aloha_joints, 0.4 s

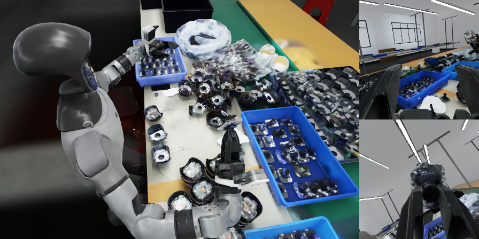R joints -32 -50 -8 24 91 41 70, 309 -187 309, 34 75 57, 87 -1 -50, 15. L joints -22 59 22 22 -64 4 -78, 297 242 290, 50 -81 30, -82 -56 -13, 56. Camera 105 -407 697, 21 61 -77, 94 -33 0
[-0.379, 1.024, 0.379, 0.388, -1.111, 0.073, -1.364, 0.69, -0.554, -0.877, -0.145, 0.425, 1.584, 0.716, 1.230, 0.19]

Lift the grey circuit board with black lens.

[-0.463, 0.933, 0.320, 0.377, -1.120, 0.160, -1.271, 0.70, -0.552, -0.878, -0.146, 0.424, 1.584, 0.716, 1.230, 0.00]
